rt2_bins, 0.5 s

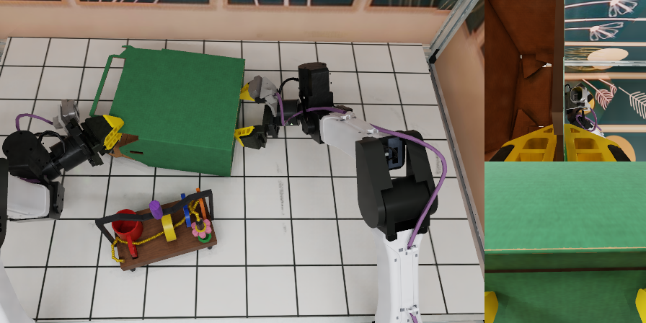R 501 -49 75, 16 94 -30, 99 -16 2, 92. L 444 201 124, 60 -80 0, 0 0 100, 3. Camera 1 -4 859, 44 -5 -90, -3 -100 5

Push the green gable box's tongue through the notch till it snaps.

0 128 129 129 129 127 128 0 128 128 128 128 128 128 255
